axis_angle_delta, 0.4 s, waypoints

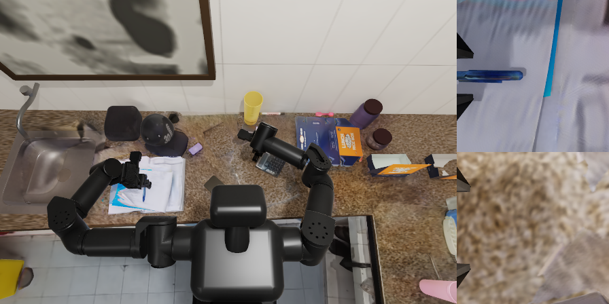R 473 -127 13, 1 0 -100, 88 -47 1, 73. L 279 458 56, 0 0 -100, 6 -100 0, 38. Camera -26 14 1255, 38 2 -92, 1 -100 -1

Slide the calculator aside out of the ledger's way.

right position: -1.7 -5.9 -0.2; rotation: 0.03 0.03 -1.00 17.5; gripper: 7.2
left position: -0.1 0.3 3.2; rotation: -0.10 0.08 -0.99 1.4; gripper: 4.0
